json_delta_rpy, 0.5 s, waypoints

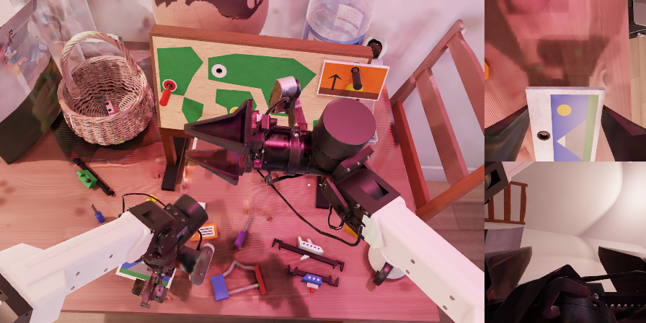R 288 50 416, 3 100 9, -19 -8 98, 81. L 239 136 43, 5 11 -99, -96 27 -2, 67. Camera 0 4 849, 52 -3 -85, -1 -100 3

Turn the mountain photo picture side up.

{"right": {"position": {"x": 0.0, "y": 0.2, "z": 0.0}, "rotation": {"roll": 0.2, "pitch": 0.0, "yaw": 0.4}, "grip": 0.94}, "left": {"position": {"x": -2.7, "y": -1.1, "z": -20.3}, "rotation": {"roll": -0.2, "pitch": 1.2, "yaw": -0.4}, "grip": 0.31}}
